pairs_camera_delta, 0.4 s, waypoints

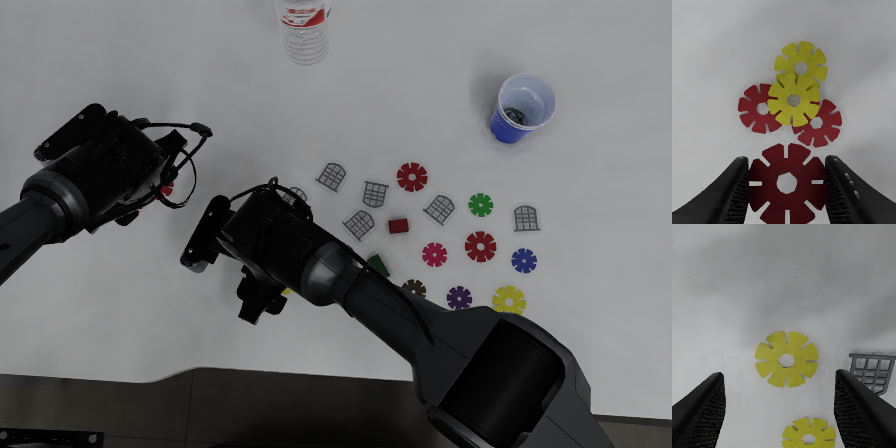R -69 59 837, -1 24 97, 42 -88 23, 55. L -238 -41 829, -20 9 98, 68 -71 21, 39. Camera 874, 0 -24 -97

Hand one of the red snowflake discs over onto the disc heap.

R: position x=+3 y=+2 z=+19 rotation rx=+0.0 ry=+0.4 rz=+0.1 grip=+1 | L: position x=-11 y=-7 z=+21 rotation rx=+0.1 ry=-0.1 rz=-0.2 grip=-6
